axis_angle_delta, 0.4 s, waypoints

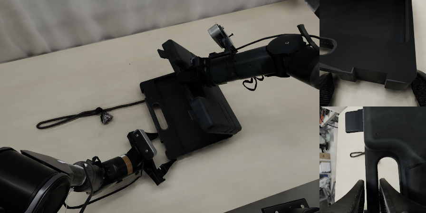R 376 -104 203, 33 76 -56, 12 -62 -78, 16. L 267 -26 15, 30 -80 -51, -94 -35 0, 88. Camera 80 27 656, 45 -10 -89, -22 -98 0

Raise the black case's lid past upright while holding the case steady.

right position: 0.3 0.3 0.9; rotation: -0.92 -0.29 -0.28 11.4; gripper: 4.2
left position: -0.8 1.3 -2.6; rotation: 0.86 0.50 0.08 5.7; gripper: 7.7
